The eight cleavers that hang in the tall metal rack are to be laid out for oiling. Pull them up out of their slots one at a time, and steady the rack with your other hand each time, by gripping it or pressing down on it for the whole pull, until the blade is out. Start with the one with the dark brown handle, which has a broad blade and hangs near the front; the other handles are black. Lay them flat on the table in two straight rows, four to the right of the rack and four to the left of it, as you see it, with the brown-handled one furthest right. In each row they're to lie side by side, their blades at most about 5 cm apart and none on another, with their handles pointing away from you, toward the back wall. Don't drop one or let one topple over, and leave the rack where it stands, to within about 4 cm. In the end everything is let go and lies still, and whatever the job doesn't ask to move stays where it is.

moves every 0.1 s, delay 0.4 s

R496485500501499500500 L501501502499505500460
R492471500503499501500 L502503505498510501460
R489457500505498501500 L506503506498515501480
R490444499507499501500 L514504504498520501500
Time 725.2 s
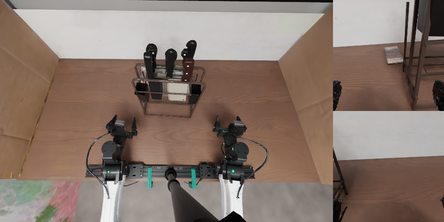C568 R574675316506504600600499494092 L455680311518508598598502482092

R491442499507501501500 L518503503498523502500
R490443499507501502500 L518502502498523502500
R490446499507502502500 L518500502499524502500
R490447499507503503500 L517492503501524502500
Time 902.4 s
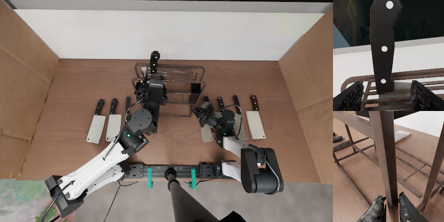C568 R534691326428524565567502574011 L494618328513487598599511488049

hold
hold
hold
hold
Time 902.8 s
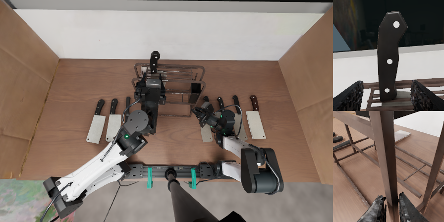C568 R534691326428524565567502574011 L493613327513483598599509488049

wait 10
L502502511505501502500
L503502521509501504500
L506510528506501507500
L510522531500502510500
L509521523497503508500
L505514515498503505500
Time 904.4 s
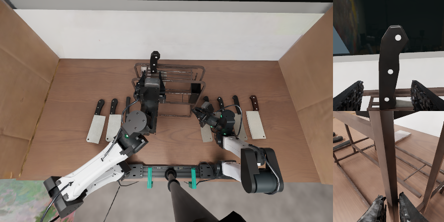C568 R534691326428524565567502574011 L492609328512476596599505489049

L502508510499502503500
L502507510499502503500
L501506508499501502493
L500504505499501501493
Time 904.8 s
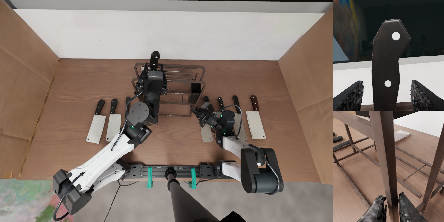C568 R534691326428524565567502574011 L494611336513474596599510489049

L499502504
L499502504
L499502503
L500502503
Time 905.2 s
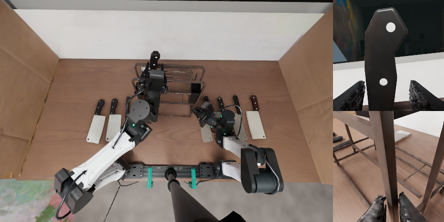C568 R534691326428524565567502574011 L494613337515475596598512488045

L500502502
L500502501
hold
hold
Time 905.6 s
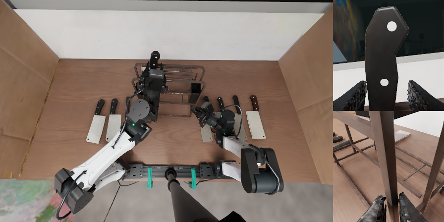C568 R534691326428524565567502574011 L494613338515475596598513488043

hold
L500500500500500500495
L500500500500500500495
hold
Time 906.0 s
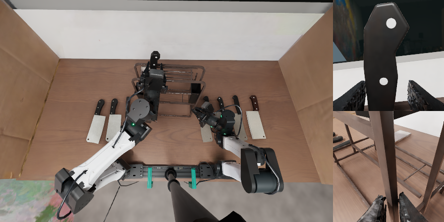C568 R534691326428524565567502574011 L494613338516475596598513487043

hold
hold
hold
L500500500500500500462
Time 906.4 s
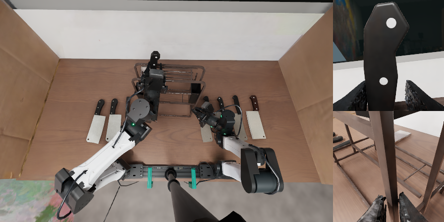C568 R534691326428524565567502574011 L494613338516475596598512487038

L500500500500500500462
L500500500500500500473
L500500500500500500472
L500500500500500500472
L500493500499500500490
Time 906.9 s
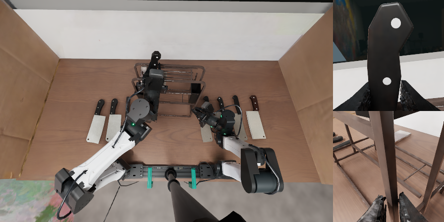C568 R534691326428524565567502574011 L494613338516475596598512487029

L501486500497499500490
L501469500496499499490
L500453499497498498490
L497432495501498495490
L496420492504498493490
L498417491505498493490
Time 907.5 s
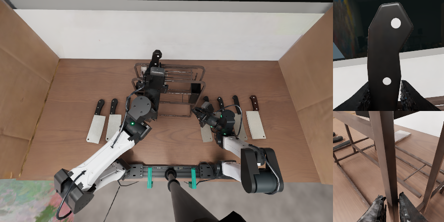C568 R534691326428524565567502574011 L495613339517481597598514486029

L500419491504499494490
L502422491504499494490
L501423491504499494490
L498445491504499494490
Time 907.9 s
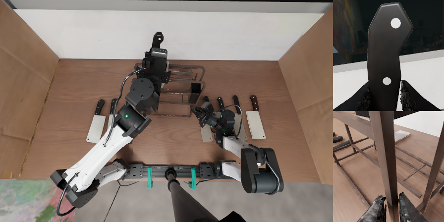C568 R534691326428524565567502574011 L496596340516487598598514486029

L495468491504499495490
L496487493503499497490
L499493495
L500494496
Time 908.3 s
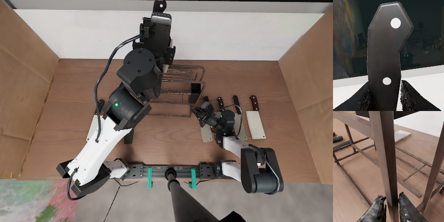C568 R534691326428524565567502574011 L498573340515486598598512486029

L500494495
L499494496
L499494496
L498496498
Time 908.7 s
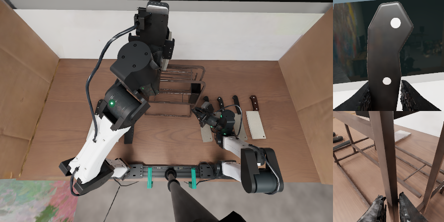C568 R534691326428524565567502574011 L497569339514484598599510487029

L499497498
L499497498
L499498498
L499498498
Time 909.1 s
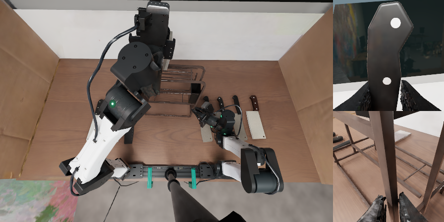C568 R534691326428524565567502574011 L497569338514483598599509488029

L499498499
L499498499
L499498499
L499499499
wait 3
L484500499498500500490
L469500499497500500490
L459498498496500499490
L453492493498501496490
L453490490499503495490
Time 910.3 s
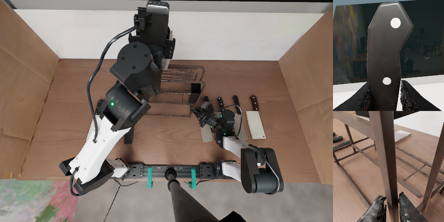C568 R534691326428524565567502574011 L497568338514483598599510488029

L457492491498503495490
L460494493497504496490
L463497495497505496490
L466500497496505497490
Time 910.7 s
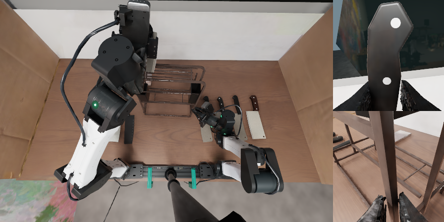C568 R534691326428524565567502574011 L484570339511490599599512490029

L467502496495506497490
L467502496495506497490
L469504498495506497490
L472512501493506497490
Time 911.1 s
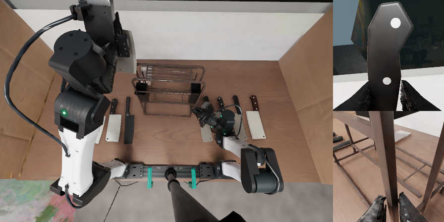C568 R534691326428524565567502574011 L468569338508494599599510492029

L473521505491506497490
L474527508490506497490
L477534509488506497490
L478543510485506497490
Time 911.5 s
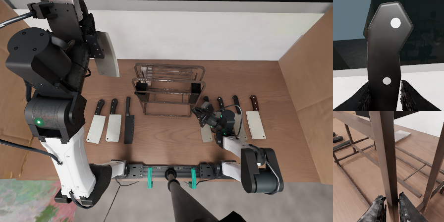C568 R534691326428524565567502574011 L453568335507497600599508493029

L479547509485505497490
L480547507486504498490
L482548505486503498490
L484545501487503499490
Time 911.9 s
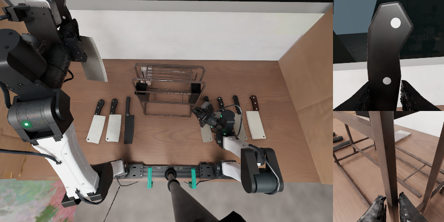C568 R534691326428524565567502574011 L442573335508504600599507492029

L484545498487503499490
L483546498487502499490
L483545498487502499490
L483546499487502499490
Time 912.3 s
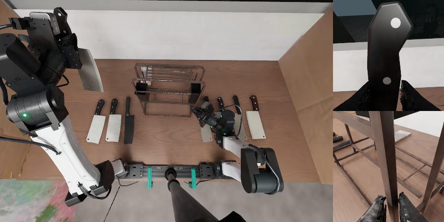C568 R534691326428524565567502574011 L434586337509518598599503490029

L482547499487502499490
L482548500487501499490
L481550500487501499490
L480551501486501498490
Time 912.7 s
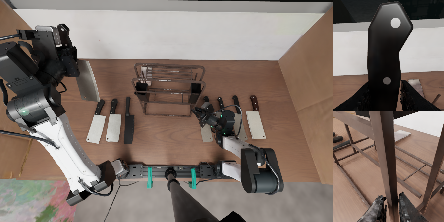C568 R534691326428524565567502574011 L428598337509530595599502490029

L479551500486501498490
L479552502486501497490
L477557503484501497490
L478558504484501496490
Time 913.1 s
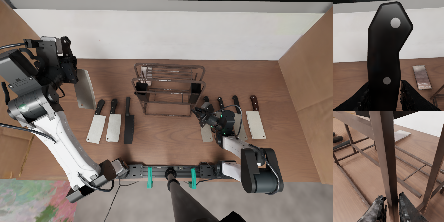C568 R534691326428524565567502574011 L422609336508540591600502490029

L477558503484501496490
L477557501484500496490
L477556500485500496490
L477557499485500497490
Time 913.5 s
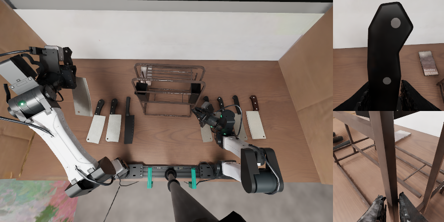C568 R534691326428524565567502574011 L416620336507551586600502491029

L477559498484499496490
L477558498484499496490
L477558497484499496490
L477559496483499496490
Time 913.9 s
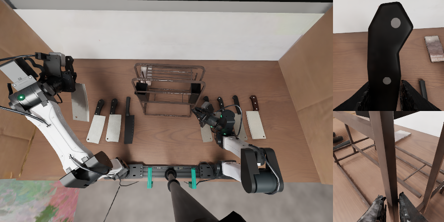C568 R534691326428524565567502574011 L409633337507560579600500491029

L479558495483499496490
L479559494483499496490
L478559493484498496490
L479558492484498496490
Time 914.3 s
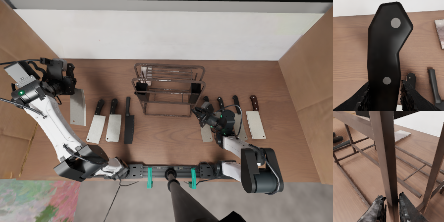C568 R534691326428524565567502574011 L402645338507569572600499491029

L479559493484498496490
L479559493484498496490
L479557493484498496490
L478556492484498496490
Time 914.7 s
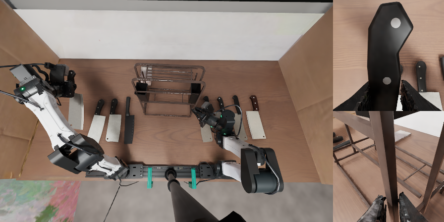C568 R534691326428524565567502574011 L395657338506578562600499492029

L477554492485498497490
L477549493486498498490
L476545494487498499490
L475543495487498499490
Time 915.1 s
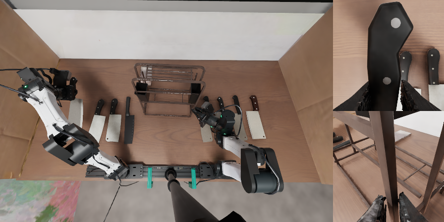C568 R534691326428524565567502574011 L389671338507586551600496493029

L475543495487498499490
L476546493486498498490
L478547491485498498490
L481543490487498498490
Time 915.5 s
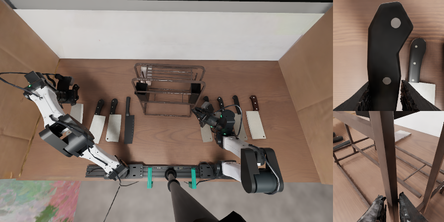C568 R534691326428524565567502574011 L383685338507592539600494495029

L483543489488498498490
L484543489489498498490
L486544489490498498490
L490543489491498498490
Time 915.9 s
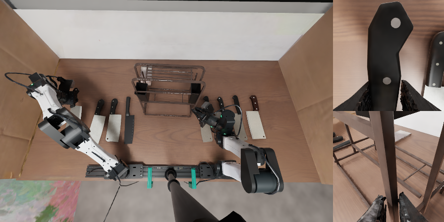C568 R534691326428524565567502574011 L376697339506596529600495496029

L492537490493498498490
L495527489494498497490
L498525489495498497490
L498525489495498497490
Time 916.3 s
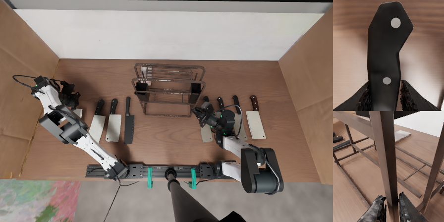C568 R534691326428524565567502574011 L371708339506598521600494496029

L499526488495498497490
L502528486494498496490
L503530485494498495490
L505531483494498495490
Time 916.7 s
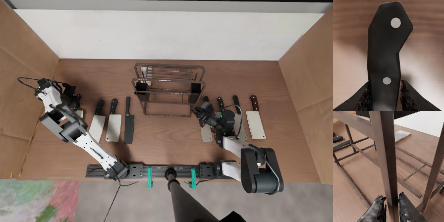C568 R534691326428524565567502574011 L370713339505598520600495497029

L506533482493498494490
L507533481493498494490
L506529482493498494490
L507525482493498494490
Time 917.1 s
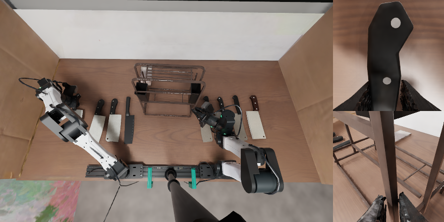C568 R534691326428524565567502574011 L368714341503598521600498497029

L506523482493498494490
L506522482493498494490
L506522482493498494490
L506522482494498494490
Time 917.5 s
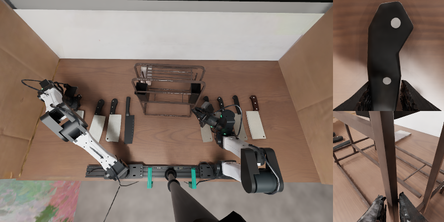C568 R534691326428524565567502574011 L368717341503598521600497497029

L506519484494498495490
L505512489496499497490
L503505495
L502501499
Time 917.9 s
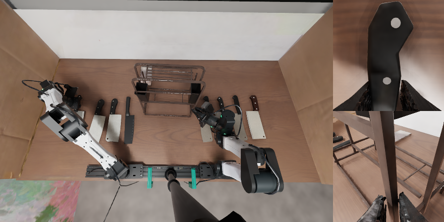C568 R534691326428524565567502574011 L368719340505598519600496497029

L502501499
L503498499
L504494499
L507494499
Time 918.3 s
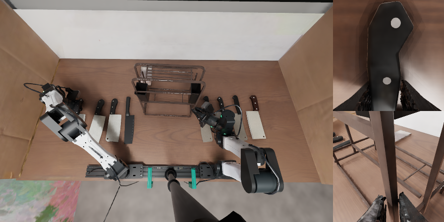C568 R534691326428524565567502574011 L369722337507598516600493499029

L509494500
L510494500
L509496498
L508498499
L507499500
L507499500
L507499500
L507499500
